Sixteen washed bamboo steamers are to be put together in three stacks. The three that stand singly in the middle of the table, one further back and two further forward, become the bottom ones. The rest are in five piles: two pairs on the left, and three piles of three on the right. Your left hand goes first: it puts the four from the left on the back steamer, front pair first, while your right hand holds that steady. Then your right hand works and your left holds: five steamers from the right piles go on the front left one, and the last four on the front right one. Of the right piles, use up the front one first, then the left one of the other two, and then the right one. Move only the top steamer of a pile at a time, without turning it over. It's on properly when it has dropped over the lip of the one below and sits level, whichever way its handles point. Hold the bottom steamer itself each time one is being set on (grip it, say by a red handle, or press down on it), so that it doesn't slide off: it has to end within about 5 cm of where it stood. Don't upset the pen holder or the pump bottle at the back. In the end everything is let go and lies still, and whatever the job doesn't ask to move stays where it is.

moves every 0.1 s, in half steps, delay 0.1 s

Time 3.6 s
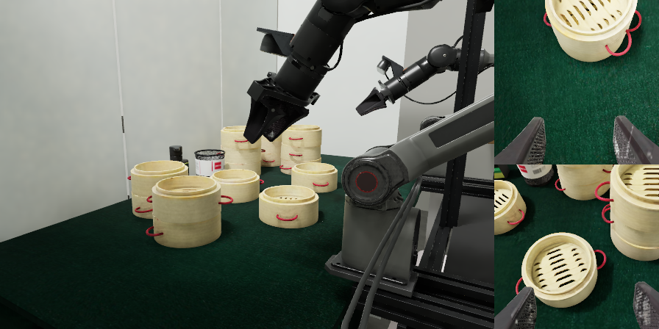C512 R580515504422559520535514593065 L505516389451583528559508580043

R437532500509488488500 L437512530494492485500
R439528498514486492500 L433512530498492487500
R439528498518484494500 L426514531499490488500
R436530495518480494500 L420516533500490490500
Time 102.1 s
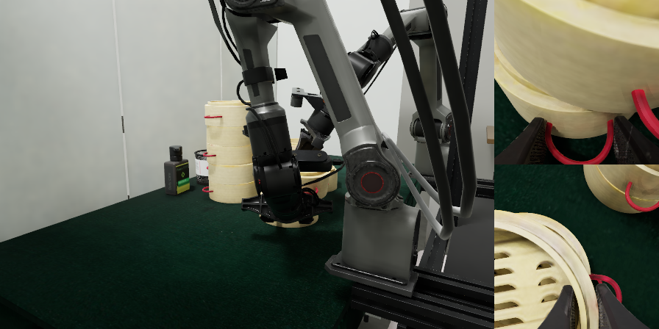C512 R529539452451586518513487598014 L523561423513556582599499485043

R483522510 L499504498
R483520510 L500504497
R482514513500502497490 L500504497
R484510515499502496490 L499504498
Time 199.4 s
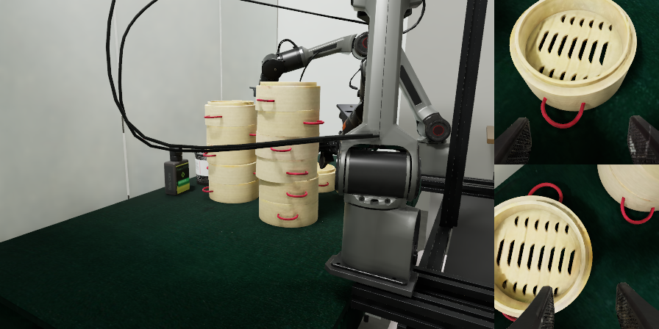C512 R513537537486591539594499535041 L558547476481569570597501526062

L484494499504492505500
L483494500504492505500
L483492500505494506500
L484492499505494506500
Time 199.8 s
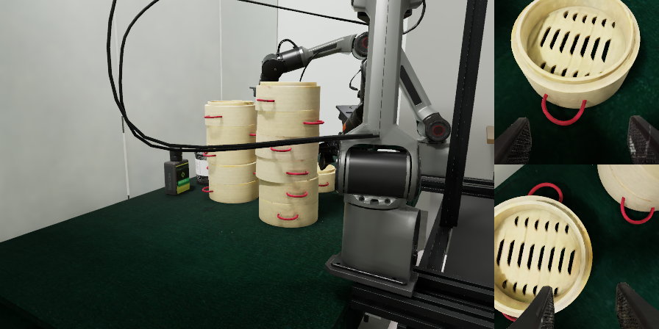C512 R513537537486591539594499535041 L558547476480569570596500527062

L484492499505494506500
L484492499504494505500
L484494499504494505500
L484494499504494505500
L484494499504494505500
L484494499504494505500
L484494499504494505500
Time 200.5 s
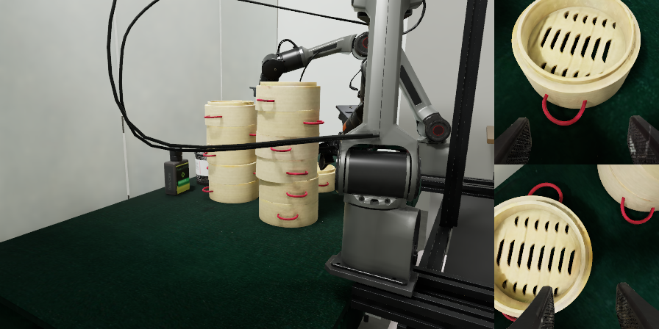C512 R513537537486591539594499535041 L557547476480569570596500528062

L487494500504496505500
L488494501504496505500
L490494500504496505500
L488494501504496505500
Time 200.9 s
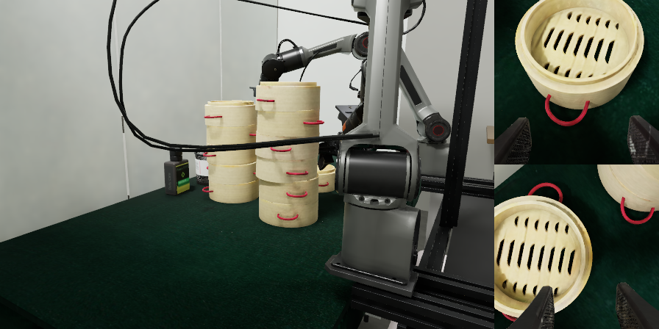C512 R513537537486591539594499535041 L557547476479568570596501528062

L490494500504496505500
L490494500
L490496500
L490496500
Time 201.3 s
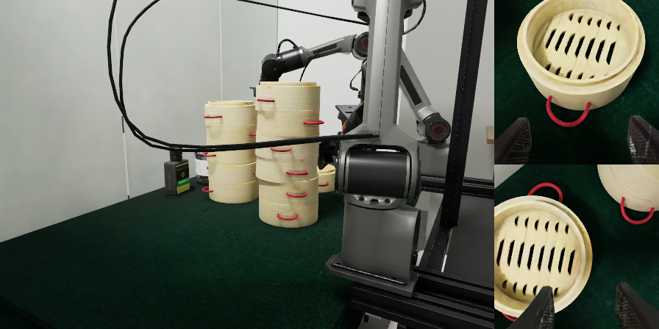C512 R513537537486591539594499535041 L557547476478568570596501529062

L492496499
L492496499
L490496500
L491494502
L489500498501496504500
R502500499 L486506495500492503500
L485510494500490503500
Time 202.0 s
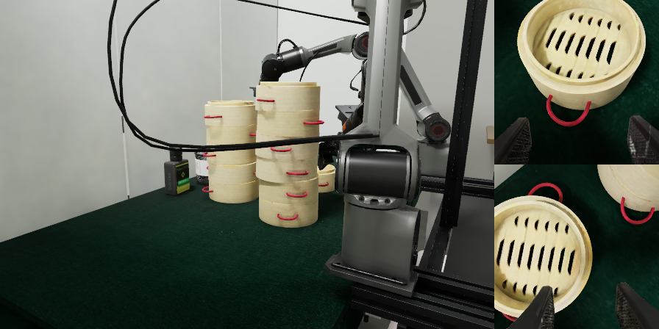C512 R513537537486591539594499535041 L557547476478568570596501529062

L485510494500490503500
L488504494502492503500
L489500496502494503500
L490498497502494503500
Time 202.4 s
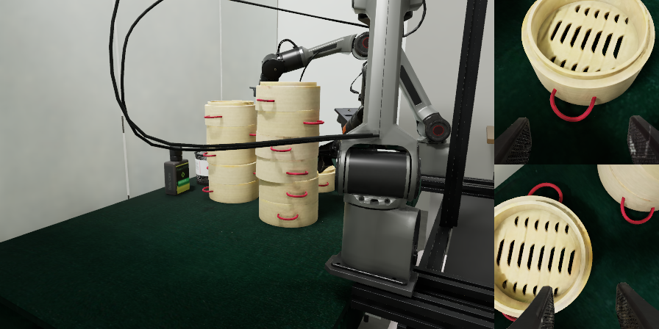C512 R513537537486591539594499535041 L556549475477569568595501532062

L490496500
L490496500
L490496500
L490496500
L490496500
L490496500
L490496500
L492496499
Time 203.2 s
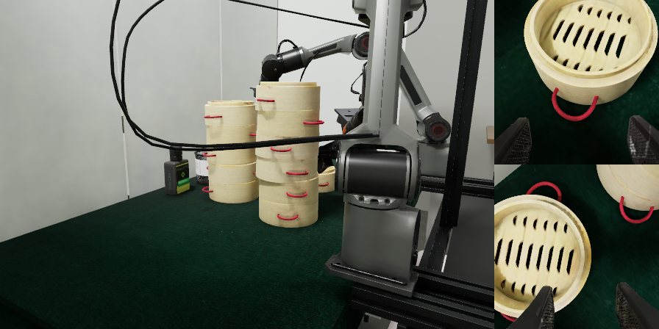C512 R513537537486591539594499535041 L556549475476569568594501533062

L494498499
L494498499
L494498499
L494498499
L494498499
L494498499
L494498499
